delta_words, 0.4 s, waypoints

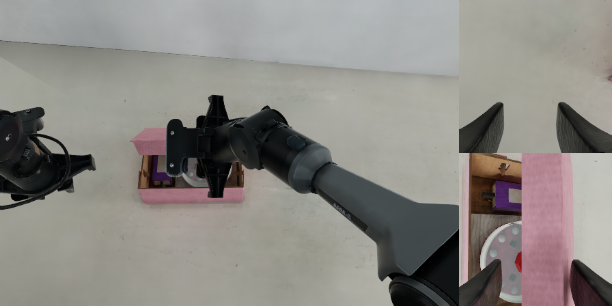R -50 570 348, -39 82 42, 1 -45 89, 51. L -292 569 272, -5 99 14, 96 1 27, 39. Camera 713, 0 86 51, 100 0 0

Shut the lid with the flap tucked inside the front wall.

R left 2 down 30 near 24 tipnear 5 close 2 L left 1 away 1 tipaway 0 open 1
